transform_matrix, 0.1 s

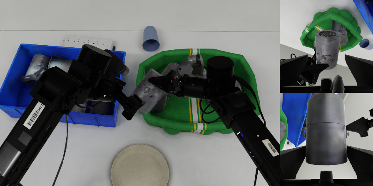R 365 -44 238, 32 91 -25, -38 37 85, 75. L 311 26 266, 33 -59 -73, 77 62 -15, 87. Camera -33 -5 862, 50 1 -86, 1 -100 -1
right matrix: -0.866 -0.384 0.319 0.365 0.173 0.369 0.913 -0.044 -0.469 0.847 -0.253 0.238; gripper: 0.075
left matrix: -0.541 0.773 0.331 0.311 0.518 0.616 -0.593 0.026 -0.662 -0.150 -0.734 0.266; gripper: 0.087

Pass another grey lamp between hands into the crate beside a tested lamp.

right matrix: -0.866 -0.385 0.319 0.365 0.173 0.368 0.914 -0.044 -0.469 0.846 -0.252 0.238; gripper: 0.034
left matrix: -0.532 0.778 0.334 0.315 0.515 0.610 -0.602 0.022 -0.672 -0.148 -0.726 0.259; gripper: 0.088
